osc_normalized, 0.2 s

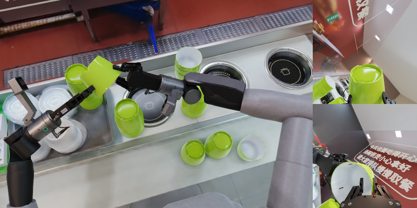R 497 81 477, 27 85 46, 42 -53 74, 21. L 486 159 444, 29 -92 25, -59 3 81, 70. Camera 121 76 1047, 39 -12 -91, -30 -96 0

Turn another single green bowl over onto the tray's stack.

[0.038, 0.030, -0.048, -0.096, 0.092, 0.122, 0.18, 0.054, 0.042, -0.021, 0.088, -0.069, 0.033, -1.00]
